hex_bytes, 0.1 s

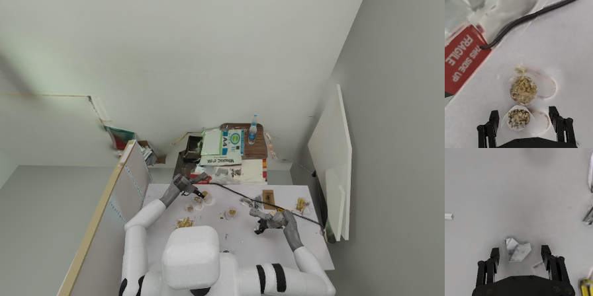R 214 1285 456, -38 91 18, 41 0 91, 61. L -166 1228 669, 31 91 29, 69 0 -73, 72. Camera 1325, -1 75 66, 100 1 0

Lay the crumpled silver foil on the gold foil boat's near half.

7FD7FB8208008008002BC800800800800800800000
